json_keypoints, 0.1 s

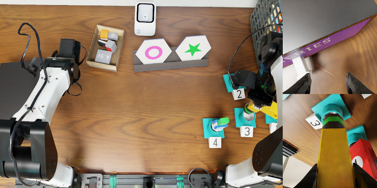R 257 -363 182, -19 -28 -94, 84 -54 -1, 35. L 341 325 120, 19 53 -82, 94 -34 0, 39. Camera 26 34 900, 33 -2 -94, 0 -100 2
{"right": {"points": [280.3, -328.7, 294.8, 233.8, -347.6, 182.3, 280.4, -377.8, 181.8]}, "left": {"points": [317.8, 261.4, 219.4, 368.7, 315.3, 120.6, 313.2, 335.2, 120.4]}}

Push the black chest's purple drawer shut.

{"right": {"points": [276.4, -334.4, 285.6, 245.0, -362.9, 172.9, 261.8, -373.7, 172.7]}, "left": {"points": [317.8, 261.5, 219.4, 369.0, 315.2, 120.5, 312.9, 335.4, 120.4]}}
